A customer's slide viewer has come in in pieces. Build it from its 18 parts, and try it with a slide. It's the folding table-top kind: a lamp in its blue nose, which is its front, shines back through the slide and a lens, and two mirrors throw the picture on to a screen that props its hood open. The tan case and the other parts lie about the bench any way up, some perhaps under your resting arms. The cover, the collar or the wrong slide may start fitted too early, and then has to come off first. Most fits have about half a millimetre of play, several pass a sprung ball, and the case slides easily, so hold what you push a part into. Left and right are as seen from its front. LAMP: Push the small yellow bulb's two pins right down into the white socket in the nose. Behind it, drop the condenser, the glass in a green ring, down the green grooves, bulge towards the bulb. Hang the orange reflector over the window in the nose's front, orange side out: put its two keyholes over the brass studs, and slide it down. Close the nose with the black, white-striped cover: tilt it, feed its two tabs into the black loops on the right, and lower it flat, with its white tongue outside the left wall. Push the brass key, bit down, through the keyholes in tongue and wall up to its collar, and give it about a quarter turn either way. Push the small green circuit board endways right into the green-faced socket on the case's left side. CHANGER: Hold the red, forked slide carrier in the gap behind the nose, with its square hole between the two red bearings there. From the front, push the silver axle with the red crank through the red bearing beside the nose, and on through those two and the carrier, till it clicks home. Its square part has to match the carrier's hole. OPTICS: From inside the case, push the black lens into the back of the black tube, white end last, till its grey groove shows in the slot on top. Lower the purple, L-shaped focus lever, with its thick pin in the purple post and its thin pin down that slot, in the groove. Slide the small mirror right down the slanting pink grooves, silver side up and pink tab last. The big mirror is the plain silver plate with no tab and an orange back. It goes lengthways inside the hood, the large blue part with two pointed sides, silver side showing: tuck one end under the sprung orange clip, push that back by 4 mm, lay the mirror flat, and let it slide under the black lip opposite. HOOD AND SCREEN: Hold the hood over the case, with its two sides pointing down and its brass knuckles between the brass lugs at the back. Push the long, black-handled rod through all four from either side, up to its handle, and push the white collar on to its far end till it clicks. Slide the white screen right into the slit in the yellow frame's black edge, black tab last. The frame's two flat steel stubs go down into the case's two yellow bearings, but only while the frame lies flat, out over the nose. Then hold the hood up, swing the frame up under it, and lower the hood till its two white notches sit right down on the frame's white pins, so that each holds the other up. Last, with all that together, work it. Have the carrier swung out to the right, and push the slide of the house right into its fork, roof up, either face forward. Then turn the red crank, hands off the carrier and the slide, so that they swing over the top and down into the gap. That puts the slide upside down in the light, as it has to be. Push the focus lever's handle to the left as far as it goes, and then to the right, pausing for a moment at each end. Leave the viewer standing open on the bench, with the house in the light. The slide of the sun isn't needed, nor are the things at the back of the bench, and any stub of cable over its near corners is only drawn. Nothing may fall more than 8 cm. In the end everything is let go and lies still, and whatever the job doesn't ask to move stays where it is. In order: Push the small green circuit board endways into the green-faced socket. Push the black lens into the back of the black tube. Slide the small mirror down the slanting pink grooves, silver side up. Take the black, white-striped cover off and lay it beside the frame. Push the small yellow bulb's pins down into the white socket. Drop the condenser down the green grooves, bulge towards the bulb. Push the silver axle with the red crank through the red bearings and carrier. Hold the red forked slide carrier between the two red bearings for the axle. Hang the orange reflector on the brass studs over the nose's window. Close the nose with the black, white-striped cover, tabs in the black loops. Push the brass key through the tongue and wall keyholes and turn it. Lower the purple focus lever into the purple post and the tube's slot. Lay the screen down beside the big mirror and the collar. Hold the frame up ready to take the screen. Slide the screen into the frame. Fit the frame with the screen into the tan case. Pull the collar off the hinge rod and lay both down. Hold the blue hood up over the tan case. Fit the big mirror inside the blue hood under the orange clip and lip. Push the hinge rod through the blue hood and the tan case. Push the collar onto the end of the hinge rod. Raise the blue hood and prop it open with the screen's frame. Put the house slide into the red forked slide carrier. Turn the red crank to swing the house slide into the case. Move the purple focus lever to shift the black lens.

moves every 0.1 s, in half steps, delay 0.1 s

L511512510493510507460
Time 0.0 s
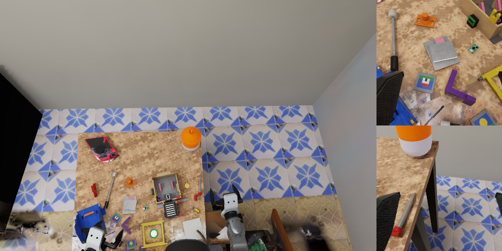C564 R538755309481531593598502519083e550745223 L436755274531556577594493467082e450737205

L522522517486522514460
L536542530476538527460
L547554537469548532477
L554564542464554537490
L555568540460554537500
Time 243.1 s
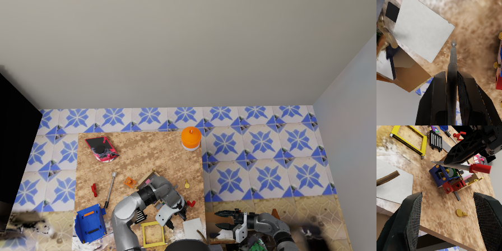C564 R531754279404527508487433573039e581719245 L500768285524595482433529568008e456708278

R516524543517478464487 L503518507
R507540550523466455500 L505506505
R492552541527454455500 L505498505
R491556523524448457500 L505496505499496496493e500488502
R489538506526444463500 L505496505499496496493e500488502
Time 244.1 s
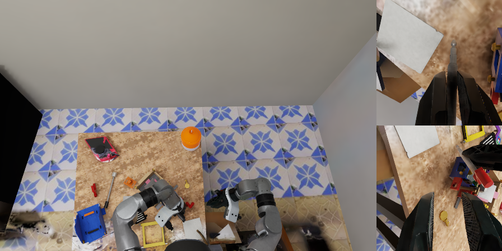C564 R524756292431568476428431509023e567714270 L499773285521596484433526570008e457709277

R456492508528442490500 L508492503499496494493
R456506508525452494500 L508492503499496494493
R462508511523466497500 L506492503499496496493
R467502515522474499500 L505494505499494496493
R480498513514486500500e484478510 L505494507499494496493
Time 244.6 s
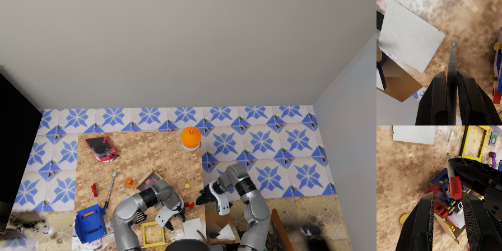C564 R515755293445576466430435470023e557706279 L499772285522596484434527570008e457709277

R488496510508492499500e489478506 L507494507499494496493
R495498505 L505494507499494496493
R495498503 L507494505
R493494505 L507494505
R495494505 L505494505
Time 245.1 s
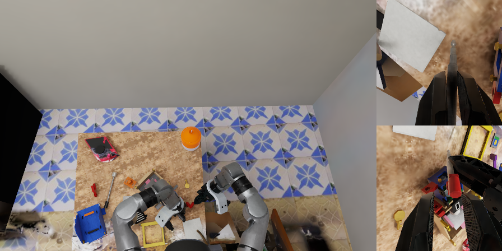C564 R514755294446577466431437465023e555704280 L499772285522596484433527570008e457709277

R495494505 L507494505
R495494505 L507494505
R495494505 L505494505
R495494505 L507494505
R495494505 L507494505
R495494505 L507494505
R495494505 L507494505
R495494505 L507494505
R495496505 L508494503
R495496503 L506494501
R495496505 L504496501
R495494505 L502496500
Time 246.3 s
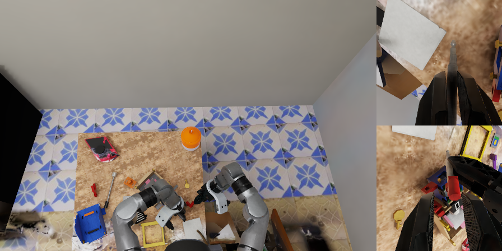C564 R514755294446577466431437465023e555704280 L500772285523596484433528569008e457709277

R495494503 L502496500
R497496504 L502496502
R497496504
R495496503
R495496503
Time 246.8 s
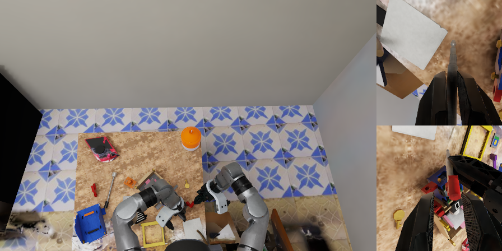C564 R513755294446577466431437464023e555704280 L500772285523596483433528568008e457709277

R495496505
R495494503
R497496506
R497496506
R497496506
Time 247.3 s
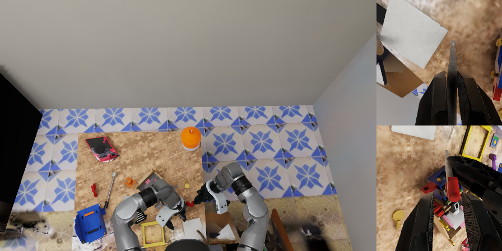C564 R513755294446577466432436464023e555703280 L500772285524596484433528568008e457709277

R497496506
R497496506
R497496506
R497498504
hold
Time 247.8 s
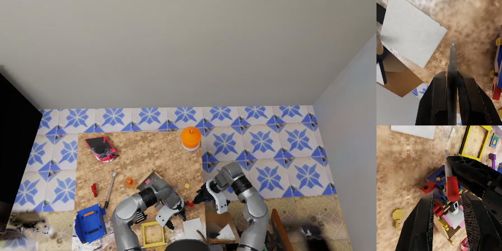C564 R513755294446577466432436464023e555703280 L500772285524596484433528568008e457709277

hold
R498498502
R498496502
R498496502
R497496504
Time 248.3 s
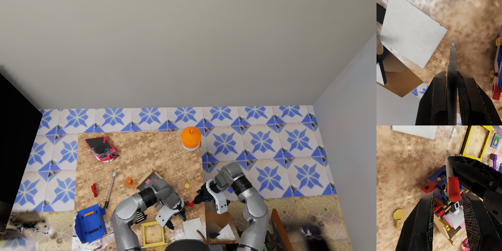C564 R513755294447578466431437464023e555703280 L500772285524596484433528568008e457709277

R495496505
R495496507504498503500
R497498506
R499500506
hold
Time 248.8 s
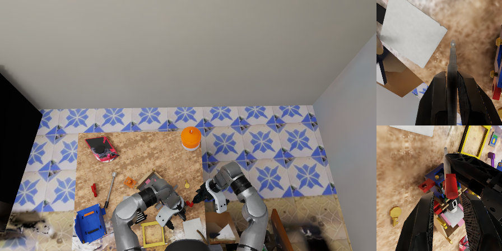C564 R512754295445577467433436463023e554703280 L500772285524596484433528568008e457709277

hold
hold
hold
hold
hold
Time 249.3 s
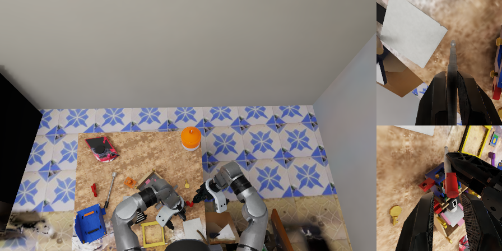C564 R512754295446577467433436462023e554703280 L500772285524596484433528568008e457709277

hold
R494502499500498500500
R488504498500494500500
R488504498500494500500
R492506501500494500500
R490508499500494502500
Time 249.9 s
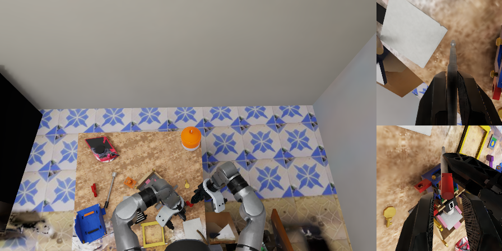C564 R510755295447577465434436460023e552703281 L500772285524596484433528568008e457709277

R492508499500494500500
R494510499e492490503
R494512497e493490503
R493512495
R493514493
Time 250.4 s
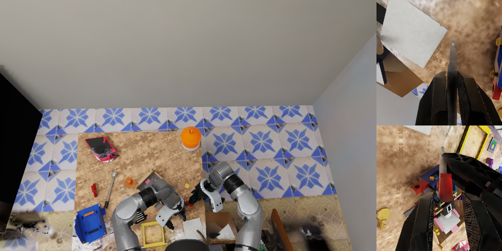C564 R508756295448577464436436457023e550702282 L500772285524596484433528568008e457709277

R493512493
R493512493
R491512493
R489512492
R491510493
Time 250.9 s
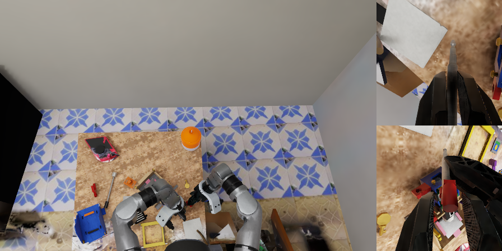C564 R507759294448578464435437457023e549703282 L500772285524596484433528568008e457709277

R495506495
R497502495
R497500495498500502478
R497500495498500502478
R500502498500500500490
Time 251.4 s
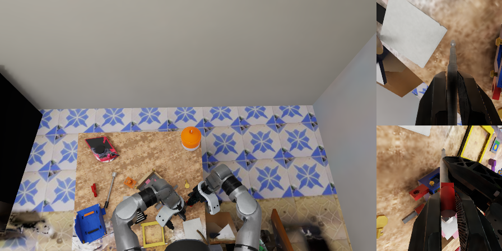C564 R506759293448577464436436458011e549704281 L500772286524596484432528568008e457709277

R500502498498500500491
R500502498498500500491
R501502496
R501502496
R501502496
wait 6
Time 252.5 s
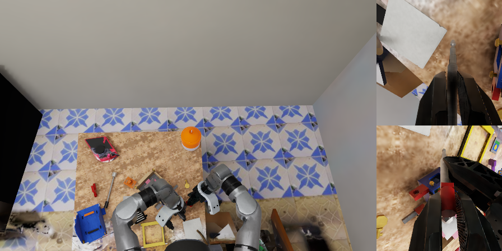C564 R506760293448577464436436457011e549704281 L500772285524596484432528568008e457709277

L498500500
L498500500500500500514
L500500500500500500512
L500502500500500500509
hold
hold
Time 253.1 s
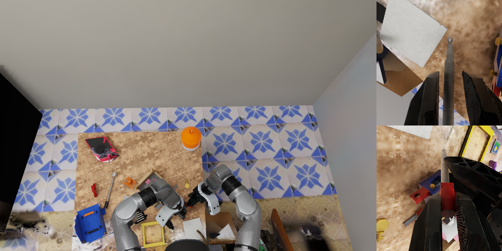C564 R507760293448577463435436458010e549704281 L500772286524596484432529568018e456709277

L496502499
L494490501
L492480503
L485464506
L483456504
L481458519508492487500
